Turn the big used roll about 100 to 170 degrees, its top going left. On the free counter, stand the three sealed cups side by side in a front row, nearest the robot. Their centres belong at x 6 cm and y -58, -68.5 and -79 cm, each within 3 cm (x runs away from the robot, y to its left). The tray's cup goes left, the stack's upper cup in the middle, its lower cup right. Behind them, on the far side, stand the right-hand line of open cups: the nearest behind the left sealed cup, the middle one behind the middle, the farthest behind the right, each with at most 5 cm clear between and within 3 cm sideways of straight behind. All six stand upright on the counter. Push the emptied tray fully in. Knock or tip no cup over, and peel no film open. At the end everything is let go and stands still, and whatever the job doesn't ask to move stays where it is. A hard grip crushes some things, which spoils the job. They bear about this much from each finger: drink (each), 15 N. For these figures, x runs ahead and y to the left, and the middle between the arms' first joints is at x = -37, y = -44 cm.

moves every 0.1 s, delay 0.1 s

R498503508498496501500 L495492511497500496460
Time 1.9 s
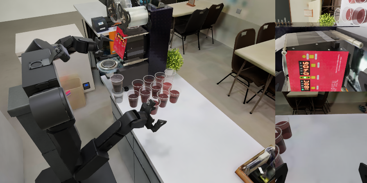C542 R524675397582535546548502412099e434701336 L455630490584534542472594480099e360638524

R496508517496491504500 L490482521493500492460
R496508522496488504500 L484480535494496493460
R501507521495489502500 L486479535493496493460
R501510518494490503500 L487483531493497494460
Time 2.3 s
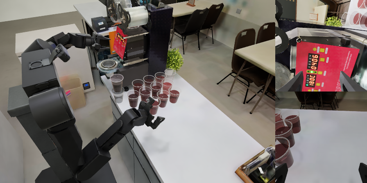C542 R522677405574541554559500419099e437700335 L451622498589527536483594470033e346631521

R499511520495489504500 L486482532494497493467
R500510520495489504500 L486481532492497493486
R500509519495490503500 L487483532493497494500
R500509519495490503500 L488478533493497492500
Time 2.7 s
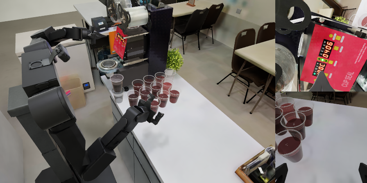C542 R520680413563547562571498429099e444699335 L446614509591522535492592462000e332624517

R499511520494489504500 L488477533490497490500
R501510518494490503500 L488478533491497490500
R500510518495490504500 L488479532491497490500
R499512518494490504500 L487480533490497490500
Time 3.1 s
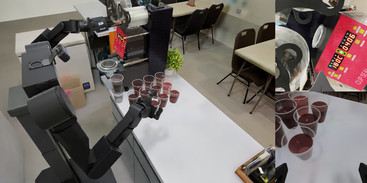C542 R518682421550554567581498441099e451697337 L442605519593515534504587451000e329633513

R500511518494490503500 L488481531491498491500
R500510518495490504500 L487481532491498491500
R501510515495491504500 L488481529491498491500
R502510513495493503500 L489482528493498492500
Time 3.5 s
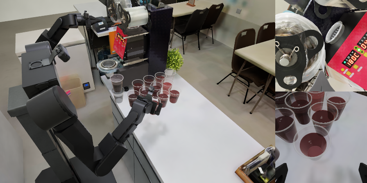C542 R516685429538560570588499453099e457695340 L437599530594509534513580442000e328637512

R502509510496494502500 L491484521495499493500
R502507505497497502500 L493487514497498495500
R503506503497498501500 L494489510497499495500
R502505504497496501500 L494489509497500495500
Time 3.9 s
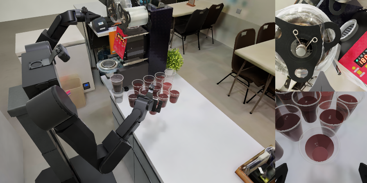C542 R516687432533563570591499458099e461693342 L435596535594506534517576438000e329638511

R502505505497496502500 L493488512497499495500
R503504503498498501500 L495490510497499495500
R502505502498498501500 L495490508497500496500
R501506502498497501500e511494495 L495491507498500496500
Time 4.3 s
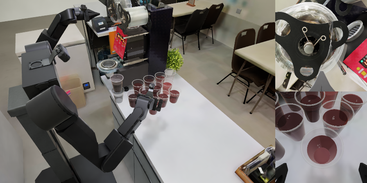C542 R515688435529565570593499462099e463692342 L434594537594504533520573435000e329639511

R502504503498498501500e513493495 L495490510498499496500
R504504501497498501500 L495490508498499496500
R503503500 L496492506499499497500
R504503499 L497493502
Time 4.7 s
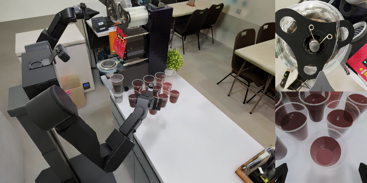C542 R515688436526566570594500465099e466691342 L433592540594503534522572434000e329639512

R503504498 L498493502
R503504498 L498494502
R503503498 L498494502
R503503498 L498494501
R503502498 L498496501
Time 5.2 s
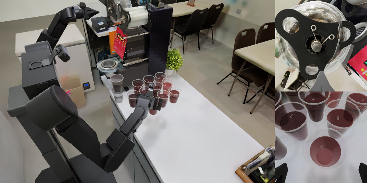C542 R515689436526567570594500465099e466691342 L433591540594502534523572434000e329639512

R502501499 L499498500
hold
hold
hold
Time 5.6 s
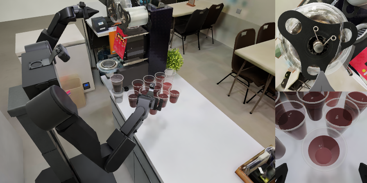C542 R516689436526567569594500465099e467690342 L433591540594502535523572434000e329639512

hold
R504507508
R506511515
R505512515
R500509514
R498506515
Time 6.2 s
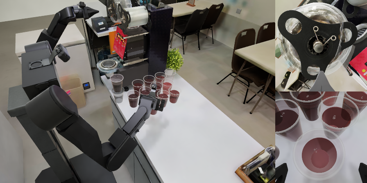C542 R519693439527568569594499465099e469690343 L433591540594501535523571434000e329639512

R497506515
R498505515
R496503512
R496502512
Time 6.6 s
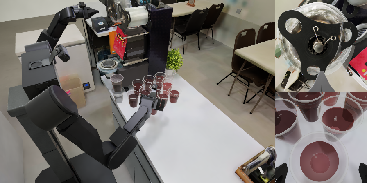C542 R520696441526568568594500465099e469690345 L433591540594501535523571434000e329639512

R497503512
R496503513
R496503513
R497503513
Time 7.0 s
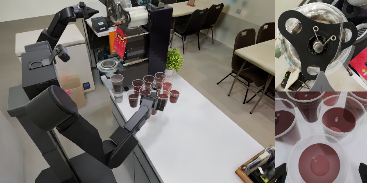C542 R521698443526568569594499465099e469689346 L433591540594501535523571434000e329639512

R497502513
R496500510
R495499509
R495498508
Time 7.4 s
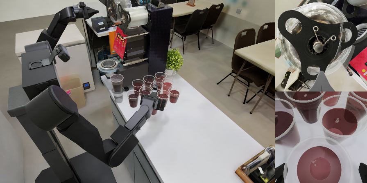C542 R521698444526568569594500465099e470689347 L433591540594501535523571434000e329639512

R495499508
R495499508
R495498508
R496498506
R498499503
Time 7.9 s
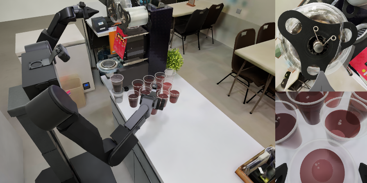C542 R520698446526567569594500465099e469689348 L433591540594501535523571434000e329639512

hold
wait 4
R499500500500500500495
R500500500500500500495
R500500500500500500495
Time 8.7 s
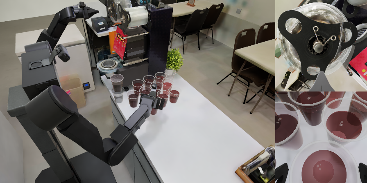C542 R520698446526567569594500465094e469690349 L433591540594501534523571434000e329639512

R500500499500500500495
R500500500500500500495
R500500500500500500495
R500500500500500500495
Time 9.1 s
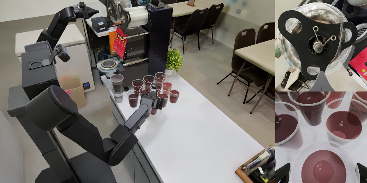C542 R520698446526567569594500465088e469690349 L433591540594501534523571434000e329639512

R500500500500500500495
hold
hold
R500494500500500500508
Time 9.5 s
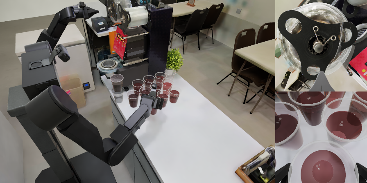C542 R520698446526567569594500465087e469690349 L433591540594501534523571434000e329639512

R500487500
R500474500
R500461502
R502464505505499497500
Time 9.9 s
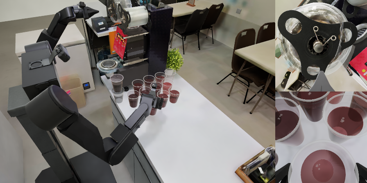C542 R519696445523572566594501466087e470689350 L433591540594501534523571434000e329639512

R503473505506500496500
R502487501503501498500
R501491500
R500491500
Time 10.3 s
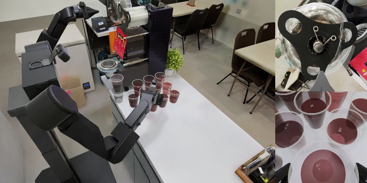C542 R519691446525569568594500466087e471688351 L433591540594501534523571434000e329639512

R500491500
R500493500
R500496500
hold
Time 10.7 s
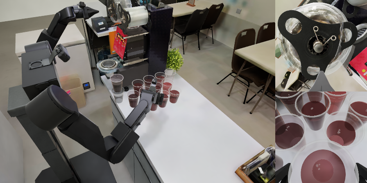C542 R519689446526568569594499466087e471688351 L433591540594501534523571434000e329639512

hold
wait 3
R500500491 L507487496500500500508
R499500482 L515476491
R500501482 L514481490503500502500
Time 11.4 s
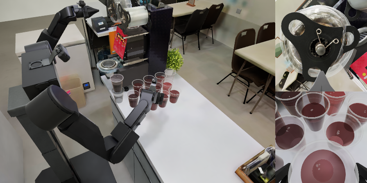C542 R519686446526566571594500466087e471688350 L435587540594500535525568432000e330635513

R507508475 L514480488503501502500
R513509472 L519478487
R518508468 L522473484503501504500
R513507476 L512481487504500503500
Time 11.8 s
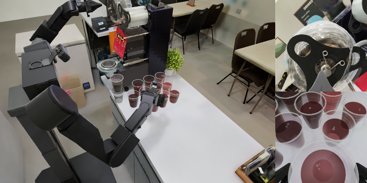C542 R522686438526566571594500466087e471688345 L441576536594499534526568431000e329617515

R515509479 L513486489503500503500
R518509480 L520484489
R527511473497502501500 L523477487505499506500
R527518474496502501500e511489479 L528485497504499506500
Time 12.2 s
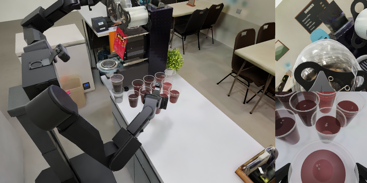C542 R526687433525565571594500467087e473687340 L447564531594497534526570433000e329593513

R523517481497502501500 L532502509501499505500
R517515486497501501500 L528507519499497504500
R512511490 L516503512500498503500
R509511491497501500500 L512503511
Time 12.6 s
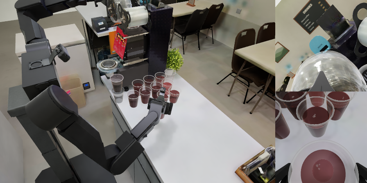C542 R530691430525566571594501466087e474685337 L456565534594500534524571433000e335573510

R508512492 L513505511
R507514492497501500500 L514511513
R507515490496501501500 L511509510
R506514490497501501500 L508505508
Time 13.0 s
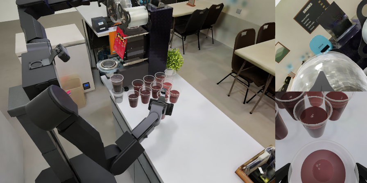C542 R531692430525565572594500466087e474685337 L460566537594500534524571434000e338570510

R505515491497501501500 L505507506
R504518490496501501500 L503509506
R504520490496501501500 L502511506
R503521490496501501500 L501513507
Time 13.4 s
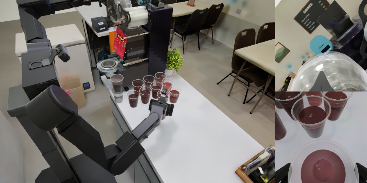C542 R532693430526564572594500466087e474685337 L461566537594499533524571434000e339570510

R503520490496501501500 L501513506
R502518490496500502500 L501512506
R501517490496500502500 L502510505
R502515489496501501500 L502509504
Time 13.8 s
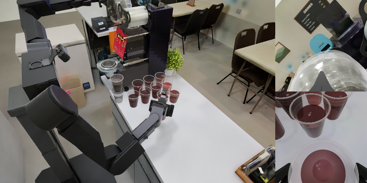C542 R532695430526564572594500466087e474685336 L460567538594499534524571434000e339570510

R502513490496501501500 L502509504
R502514490496501501500 L502509504
R502514490496500501500 L502509504
R501511491497500501500 L502508504
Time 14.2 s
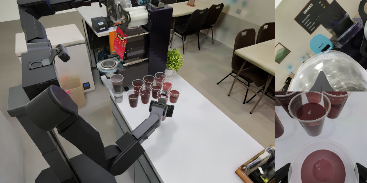C542 R533696429526565571594499466087e474685336 L460567538594498533524571434000e339570510

R501507495 L502507504
R500503499 L501507504
L501507504
L501507504
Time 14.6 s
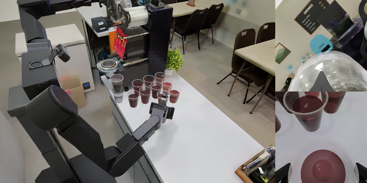C542 R533698428526566570594499466087e474685335 L461567538594498533525571434000e339570510

L501507504
L501507504
L501507504
L501507504
L501507504
R500501499499500500514 L501507504
R500500499500500500513 L501506504
R501493499500501500508 L499505507
R501488498 L498503511
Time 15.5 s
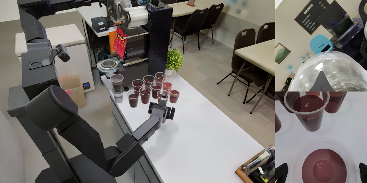C542 R532699428525568569594500466099e474685335 L461567538594499533524571434000e339570510

R501477500 L494500518
R499470501503499498500 L489497526
R501462503503499497500 L484497536498496499500
R505457504503500497500 L480499543498496499500
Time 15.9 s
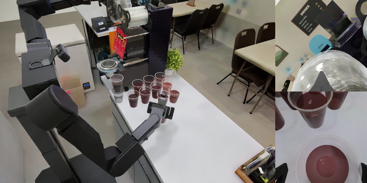C542 R531696427523571567594502466099e475684335 L459565541595500530521572434000e338571510

R506463515504500496500 L479507546498495499500
R504474524504500496500 L480514544497495500500
R500500500500500500500 L500500500500500500500
R500500500500500500500 L500500500500500500500
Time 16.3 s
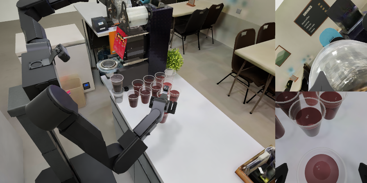C542 R533687430526568568594499465099e478683337 L453564554594497535526572435000e336574511

R503499498 L505500486502505502500
R502499500 L503501491501503502500
R501498500 L502501493
R501498500 L502501493
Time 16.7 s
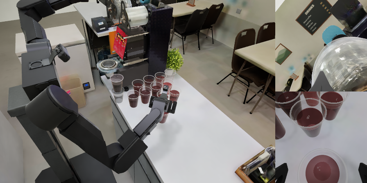C542 R533688429526569568594499465099e478683337 L454564552595497532524572435000e336575511

R501498500 L502501493
R501497500 L502501493
R501498500 L501501494
R500498501 L501501494
L501501495
L501501495
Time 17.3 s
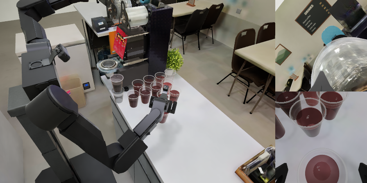C542 R534688429526569568594499465099e478683337 L454564551595498531523572435000e336574511

L501501495
L501501496
L501501496
L501501496
L501501497
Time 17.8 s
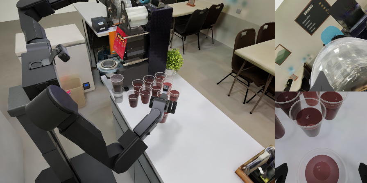C542 R534688429526569568594499465099e478683337 L454564550595498531523573435000e336574511

L501501498
hold
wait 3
R500500505 L499505504498498500500
R499500510 L498509508496496500500
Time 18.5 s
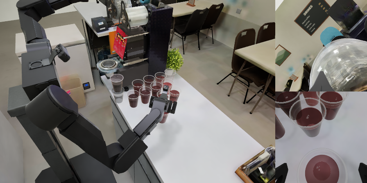C542 R534688429527569567593498464099e478683338 L454564550595498531523573435000e336574511

R497500518 L496510512497497501500
R497499524502499500500 L494511516
R498497528 L491514521
R498498528 L490517526497497500500
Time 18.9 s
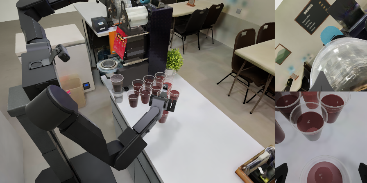C542 R533688435527568568593499464099e478683343 L453565551595499531522573436000e335575511

R498498529501498501500 L489520528496497500500
R497498529 L490522526497497501500
R498499527 L491525524497497501500
R497499526501498500500 L492527523496498501500
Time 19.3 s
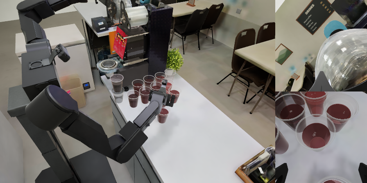C542 R533688444527568569593499464099e479682350 L450567557594497533525573436000e334579512

R498499522 L493528521496499502500
R499500518 L494529520497499503500
R499499512 L495530518497499503500
R499498508 L495530517496499502500
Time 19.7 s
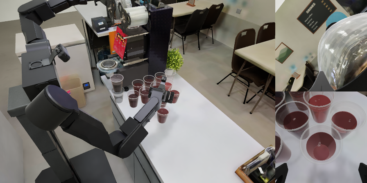C542 R533687450526567569594500465099e480682354 L448571562594497533525572436000e333583513

R499499505 L495530514497499502500
R499499505 L496531512497499502500
R499499505 L498532509497501502500
R499499505 L499532507498501503500
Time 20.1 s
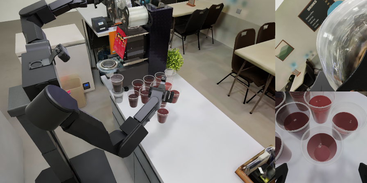C542 R533688450526567569594500465099e480681354 L446577567594496535527572436000e332587514

R499498504 L500533505497501503500
R499499502 L501534501497502503500
L502534498498502503500
L504532495498502502500
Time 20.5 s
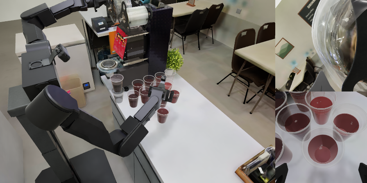C542 R533687451526567569594500466099e481681355 L444585570593499537527572436000e332592515

L506527490498503501500
L506522487499504501500
L507518485500504500500
L508517483500504499500
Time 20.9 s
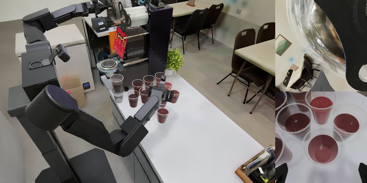C542 R533687451526567569594500466099e481681355 L444595571593501537526571434000e331598516

L508512482500504499500
L508508483500504499500
L498506492501503499500
L487505502502502499500
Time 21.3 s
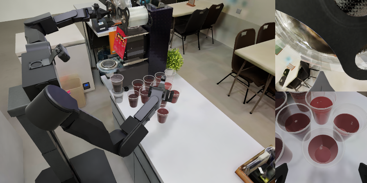C542 R533687451526567569594500466099e481681355 L446604566594507533518573434000e330607516

L473492502499499492500
L464486499498496492500
L467480493498497491500
L475487485497498494500
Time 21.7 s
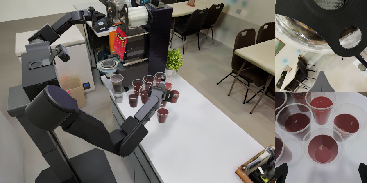C542 R533687451526567569594500466099e481681355 L436604562595503532521570431000e327627514

L479488482496498495500
L482487481496499494500
L485492487496499495500
L489493496498499496500
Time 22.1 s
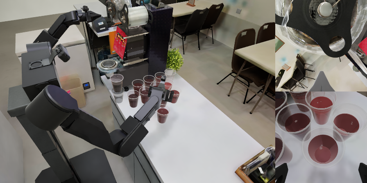C542 R533687451526567569594500466099e481681355 L431602553595503532522566428000e325637510

L489493499498498496500
L488495499496497497500
L489495497497498496500
L490495499498498496500
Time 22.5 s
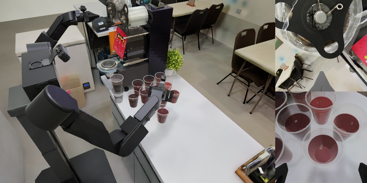C542 R533687451526567569594500466099e481681355 L430601549595503532523565427000e325640508

L490495501497498497500
L490495501497498497500
L490495502498498497500
L490496501497498497500
